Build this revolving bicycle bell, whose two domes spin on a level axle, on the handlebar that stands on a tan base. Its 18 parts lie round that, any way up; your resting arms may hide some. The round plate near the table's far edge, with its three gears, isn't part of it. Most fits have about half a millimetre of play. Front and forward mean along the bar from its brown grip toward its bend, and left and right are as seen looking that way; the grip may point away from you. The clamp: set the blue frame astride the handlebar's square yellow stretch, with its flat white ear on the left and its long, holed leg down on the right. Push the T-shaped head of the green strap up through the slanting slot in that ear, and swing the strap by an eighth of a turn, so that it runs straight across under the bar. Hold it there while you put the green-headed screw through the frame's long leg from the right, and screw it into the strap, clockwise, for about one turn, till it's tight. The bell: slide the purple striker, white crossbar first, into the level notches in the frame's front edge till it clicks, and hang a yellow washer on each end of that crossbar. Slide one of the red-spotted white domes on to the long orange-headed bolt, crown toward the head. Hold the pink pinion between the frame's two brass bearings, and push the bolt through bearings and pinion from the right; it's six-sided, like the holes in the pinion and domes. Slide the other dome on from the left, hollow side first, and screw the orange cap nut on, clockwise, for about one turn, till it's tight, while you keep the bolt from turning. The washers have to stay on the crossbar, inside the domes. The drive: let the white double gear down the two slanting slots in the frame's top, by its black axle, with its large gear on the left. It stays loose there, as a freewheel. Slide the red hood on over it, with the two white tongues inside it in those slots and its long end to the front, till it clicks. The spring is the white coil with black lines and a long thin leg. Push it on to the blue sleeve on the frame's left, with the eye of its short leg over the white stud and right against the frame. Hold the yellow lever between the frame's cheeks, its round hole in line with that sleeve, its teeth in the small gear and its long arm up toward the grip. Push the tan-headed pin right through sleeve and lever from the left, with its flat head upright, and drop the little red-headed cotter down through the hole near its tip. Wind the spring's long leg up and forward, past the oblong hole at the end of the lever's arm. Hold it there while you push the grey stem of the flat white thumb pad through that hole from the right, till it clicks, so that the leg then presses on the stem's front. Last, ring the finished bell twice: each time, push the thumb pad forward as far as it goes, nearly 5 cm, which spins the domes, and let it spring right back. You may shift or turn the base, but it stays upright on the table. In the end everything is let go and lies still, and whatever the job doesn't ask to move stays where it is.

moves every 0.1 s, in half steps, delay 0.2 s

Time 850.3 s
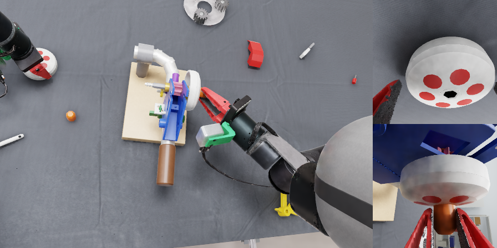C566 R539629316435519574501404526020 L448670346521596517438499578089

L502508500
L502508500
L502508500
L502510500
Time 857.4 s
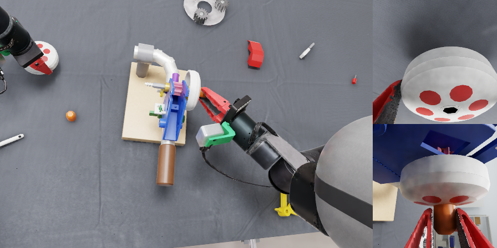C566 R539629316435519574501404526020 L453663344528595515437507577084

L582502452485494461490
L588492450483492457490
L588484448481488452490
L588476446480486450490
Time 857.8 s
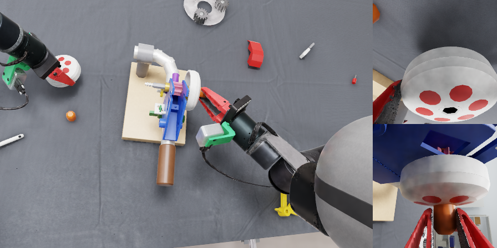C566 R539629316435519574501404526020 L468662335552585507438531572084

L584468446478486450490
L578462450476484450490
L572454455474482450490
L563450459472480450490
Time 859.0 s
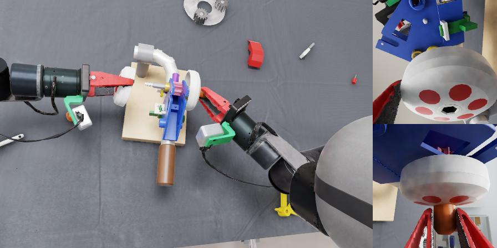C566 R539629316435519574501404526020 L502632317598511514486598515084

L502482498479490480490
L502490498485492487490
L502496496491494491490
L500500498494496496490
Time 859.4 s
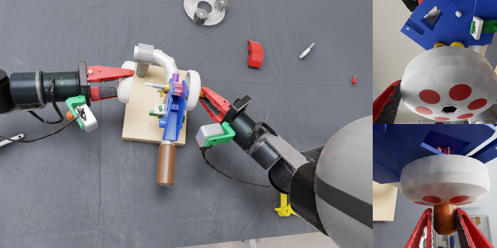C566 R539629316435519574501404526020 L503628317598501520498600503084

hold
hold
hold
hold
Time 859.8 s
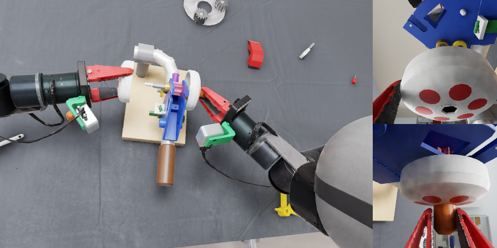C566 R539629316435519574501404526020 L503628317598501521499600501084

hold
hold
hold
hold
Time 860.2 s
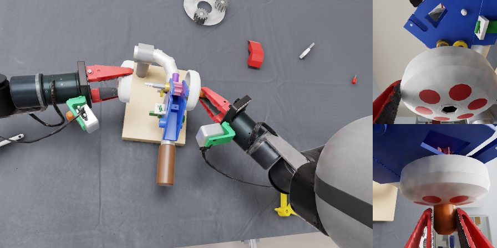C566 R539629316435519574501404526020 L503628317598500522500600500084

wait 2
L506498500
L510498501
L512496499498502500490
L512496501
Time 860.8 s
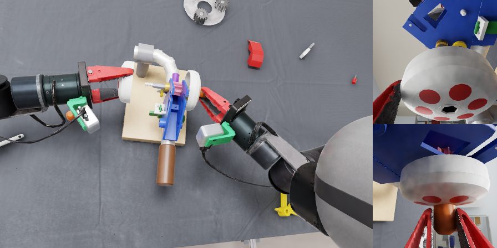C566 R539629316435519574501404526020 L504628317598500522500600500084

L510496501
L510496501
L512496501
L512496503
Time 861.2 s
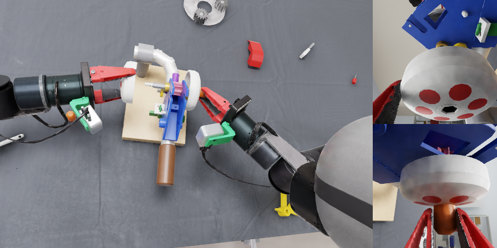C566 R539629316435519574501404526020 L505628317598500522500600499084

L510496501
L510494501
L508494503
L508494503
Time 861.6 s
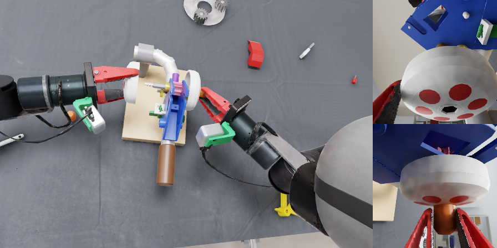C566 R539629316435519574501404526020 L506628317598501522500600499084

L508496503500502498490
L508496501
L508496501
L506496500
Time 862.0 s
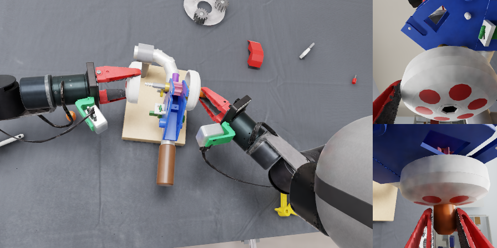C566 R539629316435519574501404526020 L507628317598500521500600499084

L508498503
L508498503
L510496501
L508496501
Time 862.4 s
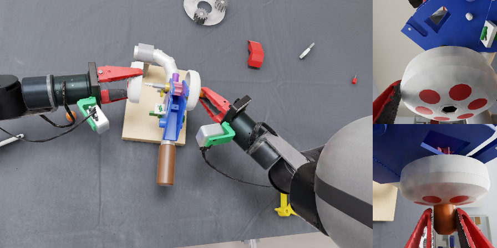C566 R539629316435519574501404526020 L508628317598500521500600499084

L506496500
L506496502
L504496502
L504496500
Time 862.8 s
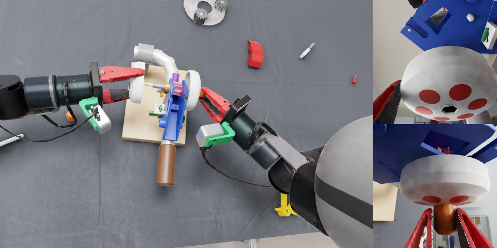C566 R539629316435519574501404526020 L509628317598500521500600499084

L502498500
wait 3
L502502500498500502490
L504504498
L504504496
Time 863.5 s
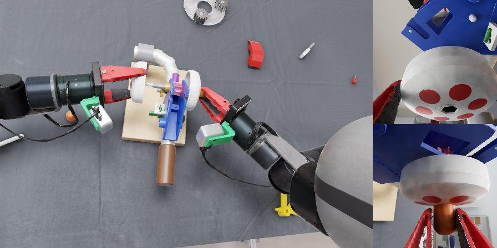C566 R539629316435519574501404526020 L509627317598500521501600498084

L504506494
L504508494
L506508494
L508506495
